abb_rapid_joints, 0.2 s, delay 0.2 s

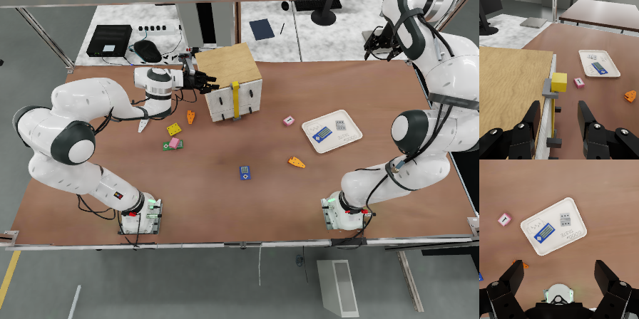R joints 0 -7 -6 -94 0 86 0, 501 -577 484, -3 0 -100, -10 -100 0, 88. L joints -32 -5 0 -131 -95 144 113, 503 117 358, 28 -86 -42, -94 -33 5, 46. Camera -274 -8 1192, 41 1 -91, -1 -100 -2
T_ROB_R: MoveAbsJ [0.3,-7.2,-6.3,-94.0,-0.2,85.8,0.0], vmax, fine, tool0;
T_ROB_R: g_MoveTo 87.8;
T_ROB_L: MoveAbsJ [-31.7,-5.4,0.0,-130.9,-95.5,143.5,113.0], vmax, fine, tool0;
T_ROB_L: g_MoveTo 46.1;

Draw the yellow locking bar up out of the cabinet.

T_ROB_L: MoveAbsJ [-32.7,1.9,-0.1,-126.0,-104.1,140.0,124.1], vmax, fine, tool0;
T_ROB_L: g_MoveTo 45.8;
